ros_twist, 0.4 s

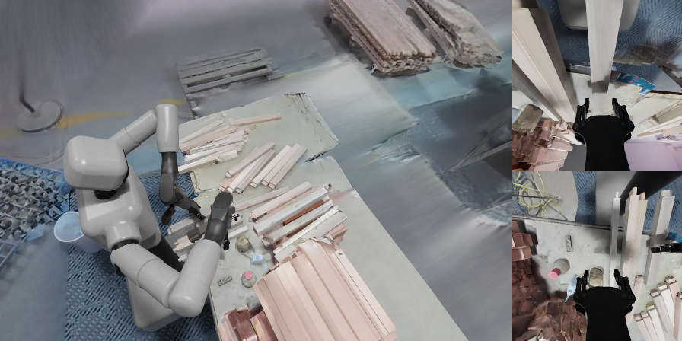R 299 -220 142, -14 0 -99, 0 100 0, 61. L 265 -5 47, 32 2 -95, -5 100 1, 55. Camera 247 -653 1238, 25 51 -82, 89 -45 -1

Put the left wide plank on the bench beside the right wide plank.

right_twist: {linear: {x: 0.000, y: 0.000, z: 0.000}, angular: {x: 0.00, y: 0.00, z: 0.00}}
right_gripper: {position: 0.062}
left_twist: {linear: {x: 0.101, y: 0.049, z: 0.099}, angular: {x: 0.01, y: -0.02, z: 0.05}}
left_gripper: {position: 0.056}
